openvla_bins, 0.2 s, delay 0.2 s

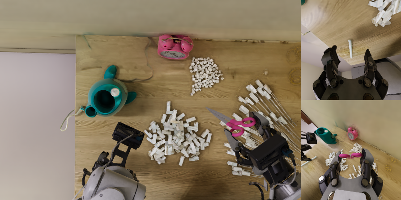R 193 50 756, -54 -76 35, 83 -56 6, 61. L -85 178 884, -8 1 100, 91 41 7, 76. Camera 949, 9 7 -99

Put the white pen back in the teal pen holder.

128 128 128 128 128 128 42 129 129 129 127 128 128 158
